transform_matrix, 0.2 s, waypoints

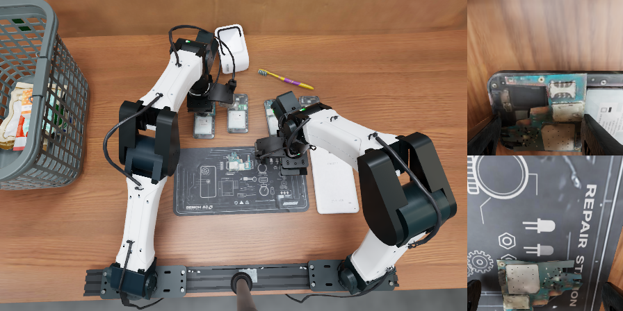R 306 -128 17, 0 0 -100, 100 1 0, 81. L 481 113 18, 2 0 -100, -100 3 -2, 53. Camera 63 32 783, 32 -1 -95, -3 -100 0
right matrix: -0.011 1.000 0.004 0.306 1.000 0.011 -0.003 -0.128 -0.003 0.004 -1.000 0.017; gripper: 0.081
left matrix: -0.032 -0.999 0.022 0.481 -0.999 0.032 0.001 0.113 -0.002 -0.022 -1.000 0.018; gripper: 0.053

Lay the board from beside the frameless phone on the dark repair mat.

right matrix: -0.004 0.998 0.070 0.321 1.000 0.002 0.020 -0.126 0.020 0.070 -0.997 0.060; gripper: 0.082
left matrix: -0.031 -0.996 0.081 0.491 -0.999 0.030 -0.017 0.116 0.015 -0.081 -0.997 0.067; gripper: 0.046
